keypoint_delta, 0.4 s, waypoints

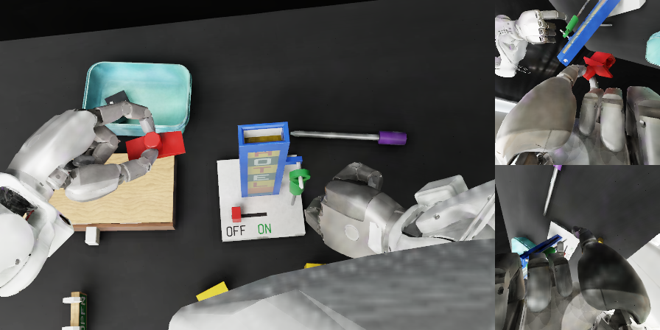R 136 737 187, 10 81 57, 95 8 -29, 33, tips -47 -75 198, -45 -117 198, -24 -79 96, -4 -83 91, 16 -88 80. L -119 639 238, 80 56 20, -24 0 97, 17, tips -41 81 194, -42 107 195, -25 76 99, -5 79 94, 14 82 84. Camera 871, 0 95 31, 100 0 0

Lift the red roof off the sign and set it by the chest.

R458502471483476525497462550t500500500i500501500l500500500 L482579499495499507496499518t500500500i500500500
